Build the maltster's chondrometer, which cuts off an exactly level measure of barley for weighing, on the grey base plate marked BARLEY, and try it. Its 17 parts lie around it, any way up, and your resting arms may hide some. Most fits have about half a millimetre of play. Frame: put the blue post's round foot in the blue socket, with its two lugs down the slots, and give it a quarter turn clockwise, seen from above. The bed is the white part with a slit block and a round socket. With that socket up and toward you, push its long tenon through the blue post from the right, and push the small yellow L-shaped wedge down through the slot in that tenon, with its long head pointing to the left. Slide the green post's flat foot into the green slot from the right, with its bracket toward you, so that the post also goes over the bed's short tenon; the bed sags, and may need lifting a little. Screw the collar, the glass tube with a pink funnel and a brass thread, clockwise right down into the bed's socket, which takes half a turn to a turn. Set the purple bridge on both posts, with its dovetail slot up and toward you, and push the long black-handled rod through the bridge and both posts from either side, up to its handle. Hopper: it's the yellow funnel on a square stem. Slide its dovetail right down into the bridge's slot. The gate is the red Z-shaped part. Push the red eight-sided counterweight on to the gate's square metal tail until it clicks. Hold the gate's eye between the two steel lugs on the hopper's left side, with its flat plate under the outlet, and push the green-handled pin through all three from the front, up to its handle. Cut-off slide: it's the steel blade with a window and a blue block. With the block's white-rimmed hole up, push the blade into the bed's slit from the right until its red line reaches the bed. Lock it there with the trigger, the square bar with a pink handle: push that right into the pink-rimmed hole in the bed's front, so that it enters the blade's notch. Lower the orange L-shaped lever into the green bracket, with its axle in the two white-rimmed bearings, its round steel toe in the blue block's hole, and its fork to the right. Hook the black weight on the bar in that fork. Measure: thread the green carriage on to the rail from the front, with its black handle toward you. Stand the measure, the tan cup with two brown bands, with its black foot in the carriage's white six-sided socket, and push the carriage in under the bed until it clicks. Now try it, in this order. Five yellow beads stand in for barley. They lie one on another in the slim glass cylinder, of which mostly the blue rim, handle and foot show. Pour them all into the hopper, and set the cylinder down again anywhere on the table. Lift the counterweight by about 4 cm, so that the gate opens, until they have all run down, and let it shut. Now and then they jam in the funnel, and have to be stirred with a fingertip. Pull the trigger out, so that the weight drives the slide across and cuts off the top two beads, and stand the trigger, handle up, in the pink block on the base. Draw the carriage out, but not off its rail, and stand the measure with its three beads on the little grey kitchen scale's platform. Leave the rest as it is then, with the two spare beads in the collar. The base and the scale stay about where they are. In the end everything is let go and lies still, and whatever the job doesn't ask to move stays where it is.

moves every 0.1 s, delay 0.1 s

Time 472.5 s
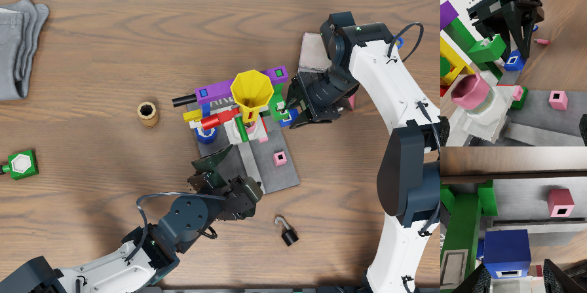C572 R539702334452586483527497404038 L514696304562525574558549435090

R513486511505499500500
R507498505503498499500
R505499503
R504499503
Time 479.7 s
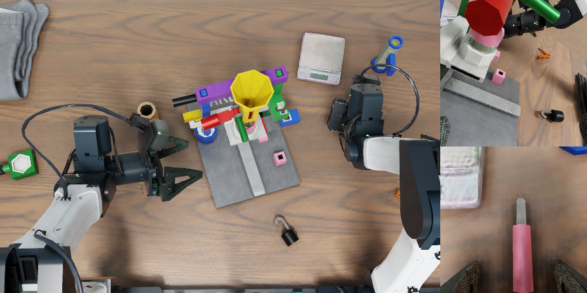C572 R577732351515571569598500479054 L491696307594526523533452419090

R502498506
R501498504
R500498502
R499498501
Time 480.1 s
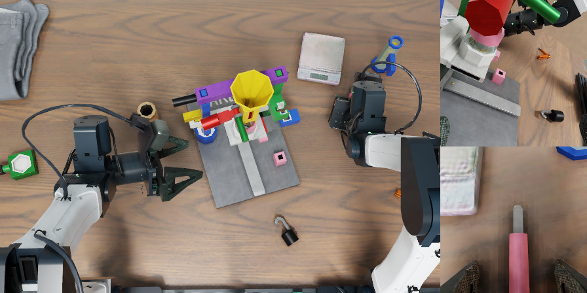C572 R577732352514571569598500479054 L491696307594526523533452419090

R499499501
R500498501
R500498501
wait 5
R500499501500500500460
R500499501500500500460
R500499501500500500467
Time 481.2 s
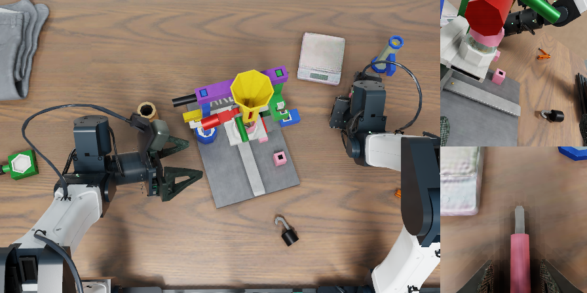C572 R577732353514571569598501480016 L491696307594526523533452419090

R500499500500500500485
R500499500500500500489
R500499500500500500489
R500500500500500500489
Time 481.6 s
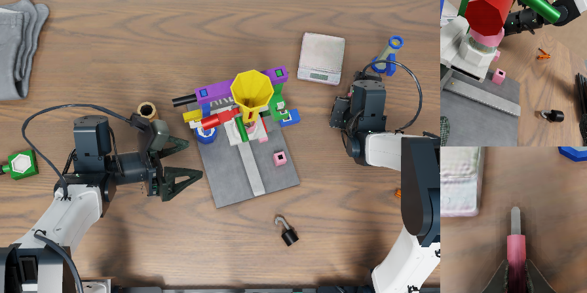C572 R577732353514571569598501480012 L491696307594526523533452419090

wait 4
R495485496
R490471493500498500490
R483464485
R476461482504497500490
R475471478502497500490
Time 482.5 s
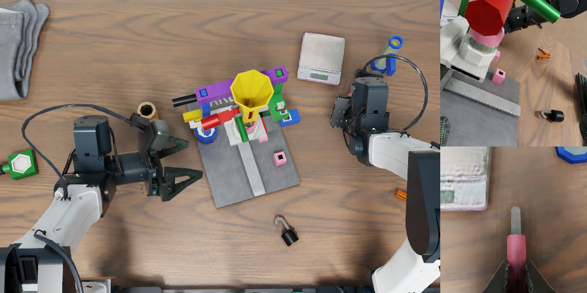C572 R572721349511572569599500484012 L491696307594526523533452419090

R478486468499498500490
R479492463498499499490
R477493459498499499490
R485493470
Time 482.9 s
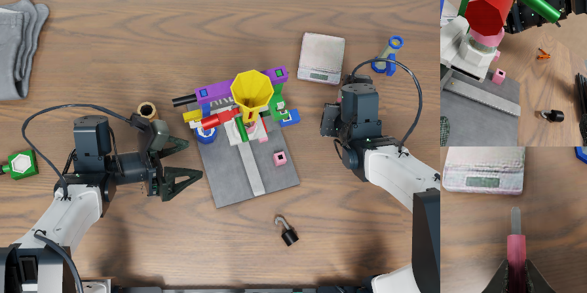C572 R564718340508573567599500489012 L491696307594526523533452419090

R486494471501500500490
R484497466500499500490
R479497459499497499490
R485497469
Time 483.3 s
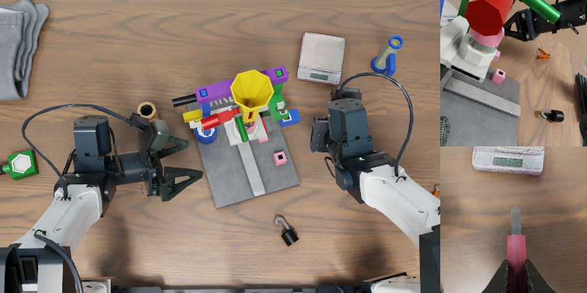C572 R557715331504574568600500494012 L491696307594526523533452419090

R486498470501498500490
R484500467501496499490
R478501460500494499490
R485501471500496499490
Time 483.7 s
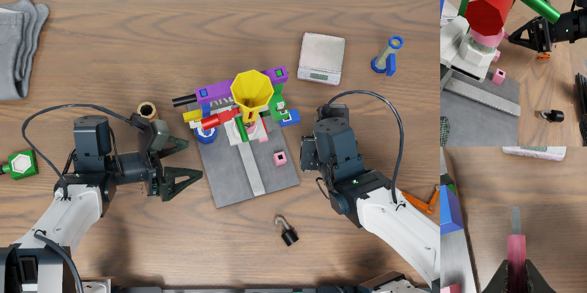C572 R550712321498573569600500503012 L491696307594526523533452419090

R485502473501496500490
R483503470501495500490
R477504465500492499490
R476502468501492500490
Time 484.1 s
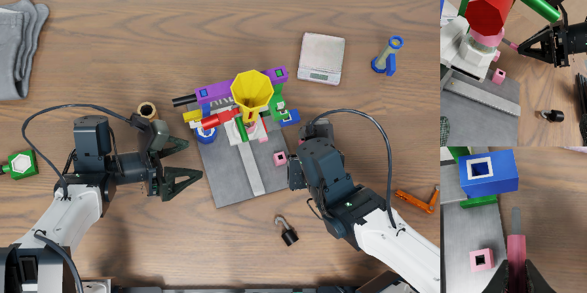C572 R541711313490572569599500514012 L491696307594526523533452419090

R478502472502493500490
R483504475501495500490
R487505481501496499490
R490505486501497499490
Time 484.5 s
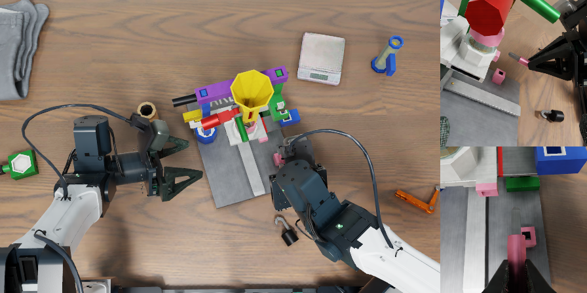C572 R531709305481571568597501526012 L491696307594526523533452419090

R493505489501498499490
R496505496
R499505502
R499505505
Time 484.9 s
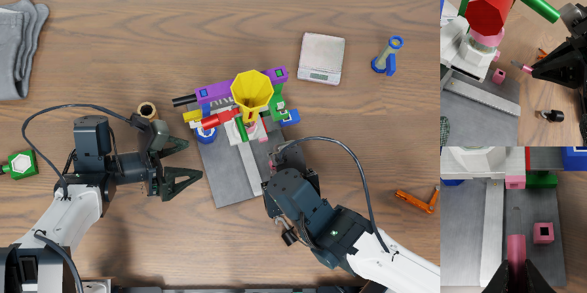C572 R529710304479571568596501529012 L491696307594526523533452419090

R498502507
R498499510
R496496512
R497495511
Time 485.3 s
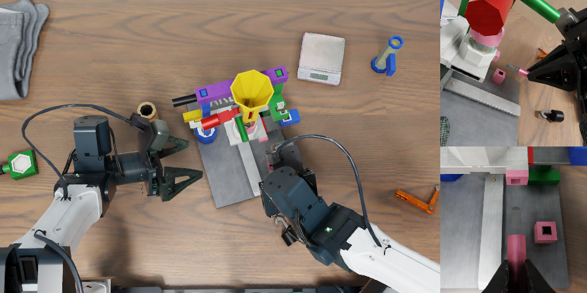C572 R528711306480572567596500528012 L491696307594526523533452419090

R498496507
R498497505
R498497504
R498497504
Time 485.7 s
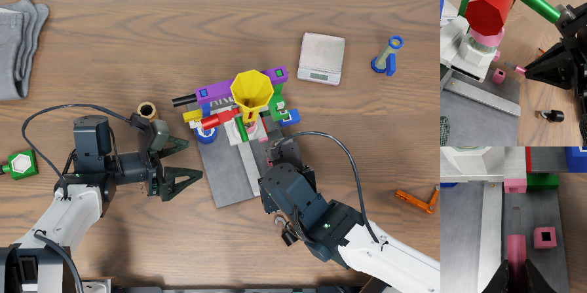C572 R528711306481571567596500527012 L491696307594526523533452419090

R498497504
R499497503
R500498502
R500499502
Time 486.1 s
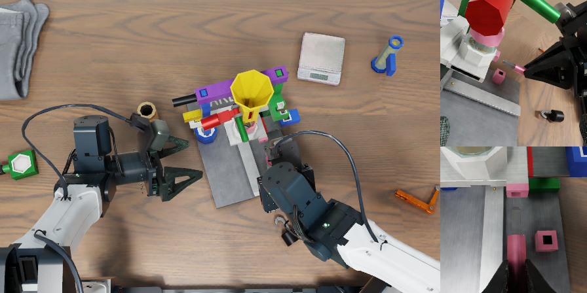C572 R527710307480571568596501528012 L491696307594526523533452419090

hold
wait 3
R500499503
R500499505
R499498506
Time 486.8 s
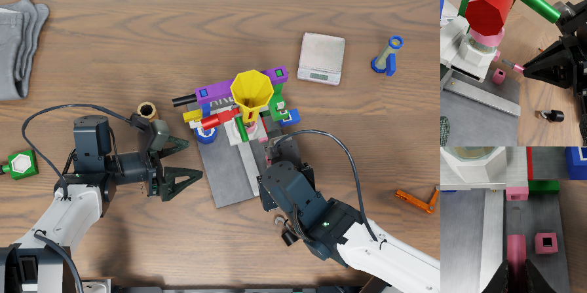C572 R527710308480570568596501527012 L491696307594526523533452419090

R499499506
R498499504
hold
R498500499
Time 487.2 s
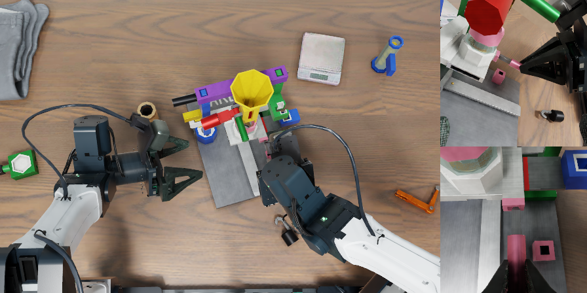C572 R527710310481570569596500526012 L491696307594526523533452419090

hold
hold
hold
hold
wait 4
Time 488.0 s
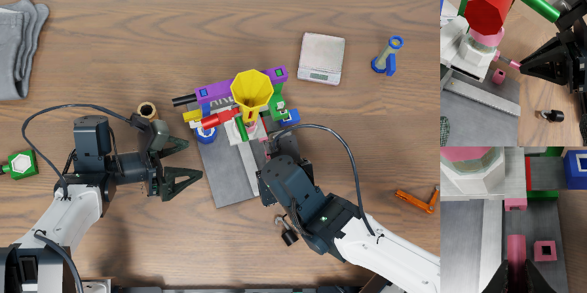C572 R527710309480570568596500527012 L491696307594526523533452419090

hold
R500501501
R499501503
R499501505
R499501506
R500500505
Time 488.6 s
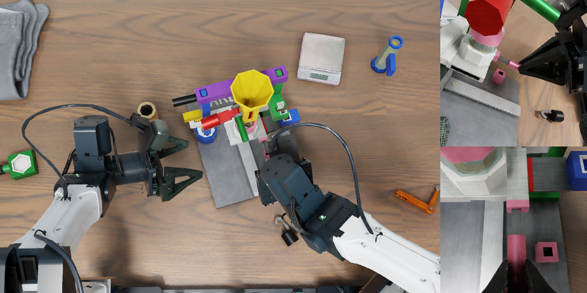C572 R526710310480571568596500527012 L491696307594526523533452419090

R500500504
R500499503
R500500502
R500500502
R500500502
hold
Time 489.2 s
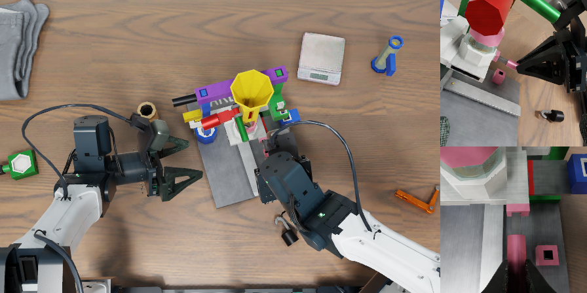C572 R526710311480571568596500528013 L491696307594526523533452419090

hold
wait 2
R500498503502500500490
R499496505503499501490
R499497507
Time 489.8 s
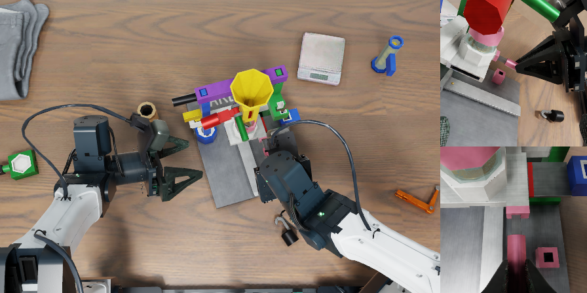C572 R526710312480570569596501528013 L491696307594526523533452419090

R498497507
R498497508
R497497509
R497497509
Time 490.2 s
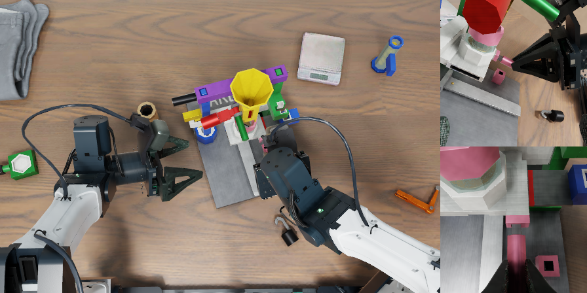C572 R525710314479569569596501528013 L491696307594526523533452419090

R497496509
R498497507
R499497504
R499496504
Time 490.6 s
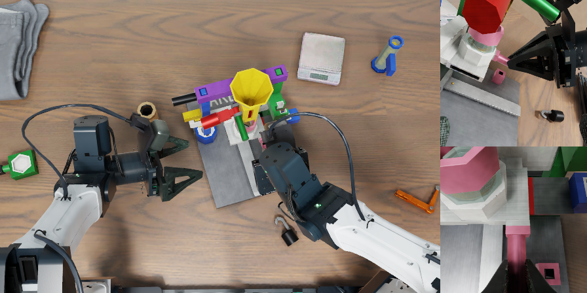C572 R525710315479569569596500528013 L491696307594526523533452419090

R499496504
R499496504
R499496504
R499496504
R499496504
R499496504
R499496504
R499496504
R499496504
R499496504
R499496504
R499496504
R499497503
R499498502500500500490
R500498502500500500514
R499498502500500500514
R499499502500500500511
R500503498
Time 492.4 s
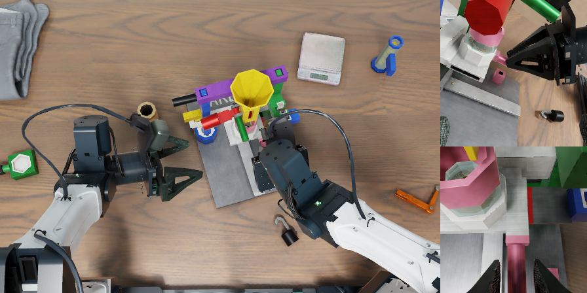C572 R524708317479568570596501528025 L491696307594526523533452419090

R502506496
R502505496
R502500492
R503496487
R506484477
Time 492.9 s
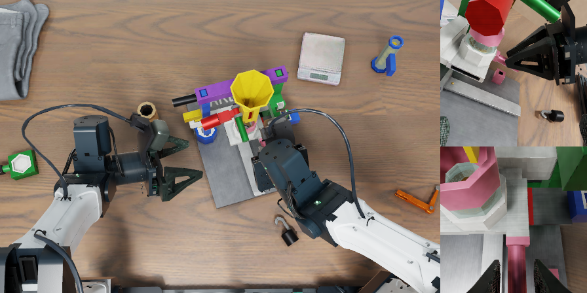C572 R526709314480571568596499529025 L491696307594526523533452419090

R508469471
R505473479503501503500
R502483491503502504500
R502496497501503502500
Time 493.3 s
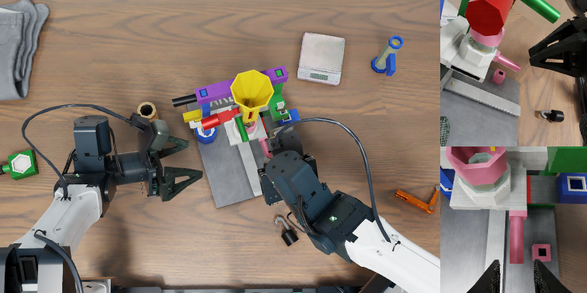C572 R527702309478569569595500530025 L491696307594526523533452419090

R502499497
R502499497
R502499497
R502499497
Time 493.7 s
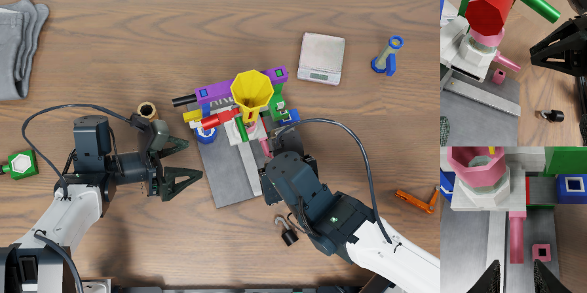C572 R527702309479569569596501529025 L491696307594526523533452419090

R502500498
R501501498
R502503498
R501503499
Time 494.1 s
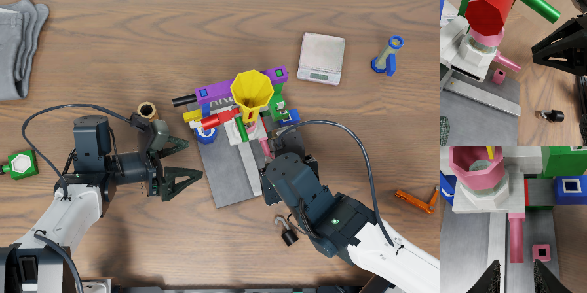C572 R527701308479569570596501528025 L491696307594526523533452419090

R501503499
R501503499
R514505498498497491515 L506497499505499507500
R527508497496495483515 L512494498509498513500
R534506498495492479508 L516490498515497518500
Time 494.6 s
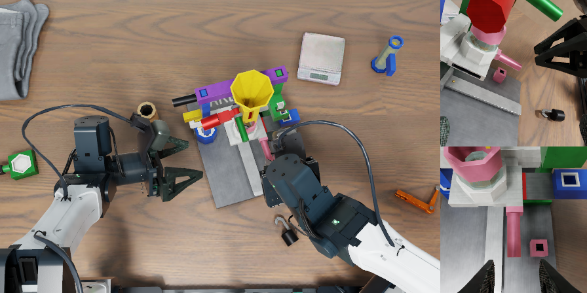C572 R531703307483573566596495529039 L492696306593530523535454418090

R534503500495490478500 L516488500519497519500
R532500501494488478500 L514490503520495520500
R530497502494487479500 L513490504521494520500
R529493505493487481500 L513488506522493518500
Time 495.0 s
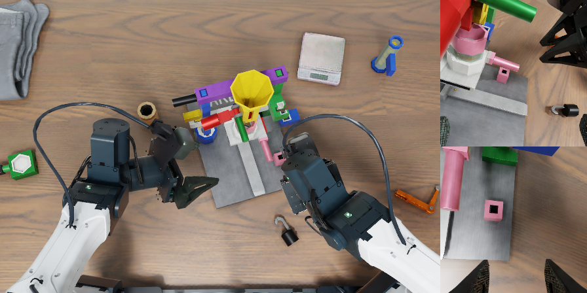C572 R547709303502583556588473538040 L499693303585542531542480411090

R529492505492486482500 L512486507524493517500
R530493505490486483500 L512485507524492516500
R530496504488486483500 L512483508526491514500
R531498504485486484500 L513481508527490512500
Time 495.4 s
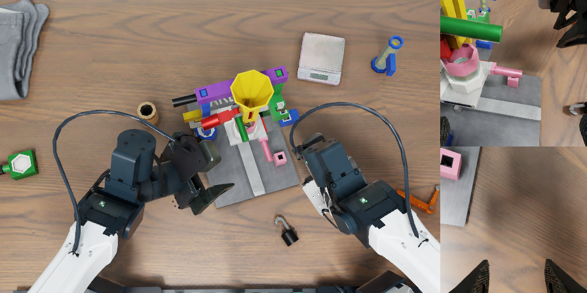C572 R558709302514588546579463548040 L505689303579546541544504410090

R533500504483486485500 L512483507526489511500
R534500504482486488500 L510487506524487509500
R535501503480486489500 L508490506523486508500
R536501503479486492500 L505492505521485506500
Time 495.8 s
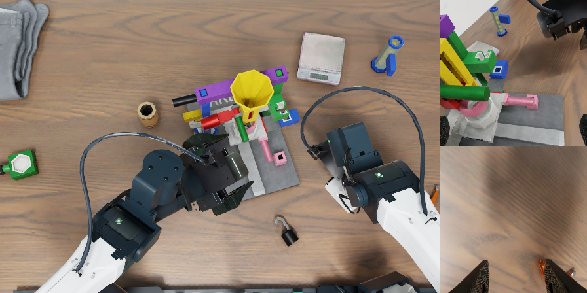C572 R572710300526593528569462561040 L512682303574537556547531417090

R536502503478486495500 L503493504519485504500
R522500505485488498500 L497498505512487503500
R522501505485488501500 L496501505509488503500
R528502503482489502500 L498501503509489502500
